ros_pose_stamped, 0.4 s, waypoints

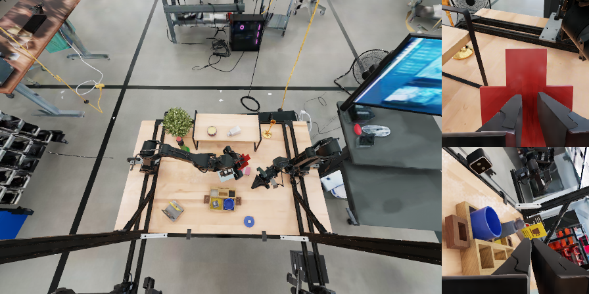R -121 -159 129, -61 78 -13, 23 33 92, 0. L 13 -103 179, 34 -82 -45, -92 -39 0, 10. Camera -302 11 1037, 42 1 -91, 1 -100 0
right_pose: {position: {x: -0.1207, y: -0.1587, z: 0.1289}, orientation: {x: 0.101, y: -0.743, z: -0.571, w: 0.334}}
right_gripper: {position: 0.0000}
left_pose: {position: {x: 0.0131, y: -0.1034, z: 0.1793}, orientation: {x: 0.710, y: -0.473, z: 0.435, w: 0.290}}
left_gripper: {position: 0.0096}

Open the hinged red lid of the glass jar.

right_pose: {position: {x: -0.1208, y: -0.1582, z: 0.1292}, orientation: {x: 0.100, y: -0.744, z: -0.570, w: 0.335}}
left_pose: {position: {x: 0.0173, y: -0.1119, z: 0.1678}, orientation: {x: 0.715, y: -0.476, z: 0.425, w: 0.285}}
left_gripper: {position: 0.0094}
